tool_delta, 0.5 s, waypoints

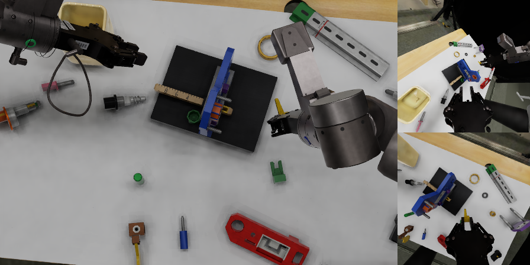R 141 969 225, -14 95 26, 95 6 30, 15. L -96 878 303, 75 66 0, 49 -55 -68, 21. Camera 1087, 0 98 20, 100 0 0

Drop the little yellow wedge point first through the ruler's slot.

R566442462506530501485 L550542535488481505501
